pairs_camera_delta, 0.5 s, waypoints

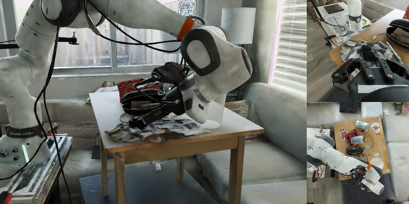R -27 58 820, -73 45 51, 46 -23 86, 32. Camera 327, 0 -96 -29

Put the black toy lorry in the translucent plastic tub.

position x=+19 y=-71 z=-15 rotation rx=-4.6 ry=+0.1 rz=-14.0 grip=-32
